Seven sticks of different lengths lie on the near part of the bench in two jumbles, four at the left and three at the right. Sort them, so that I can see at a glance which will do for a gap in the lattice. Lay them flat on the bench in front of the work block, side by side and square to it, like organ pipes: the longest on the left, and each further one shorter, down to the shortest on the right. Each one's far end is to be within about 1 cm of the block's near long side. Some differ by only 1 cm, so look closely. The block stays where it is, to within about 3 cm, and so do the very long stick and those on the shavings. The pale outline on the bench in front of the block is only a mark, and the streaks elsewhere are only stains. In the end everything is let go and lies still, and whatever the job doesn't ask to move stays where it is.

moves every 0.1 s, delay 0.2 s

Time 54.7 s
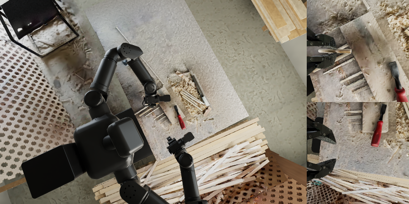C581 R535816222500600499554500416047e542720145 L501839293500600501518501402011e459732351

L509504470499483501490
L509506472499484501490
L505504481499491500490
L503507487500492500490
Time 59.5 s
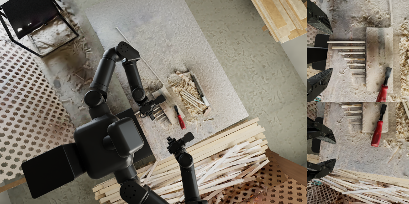C581 R535816222500600499554500416047e542720145 L492819279500600500555500416095e455730353

hold
hold
hold
hold
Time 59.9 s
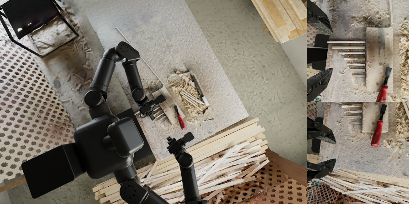C581 R535816222500600499554500416047e542720145 L492819279500600500555500416095e455730353

done
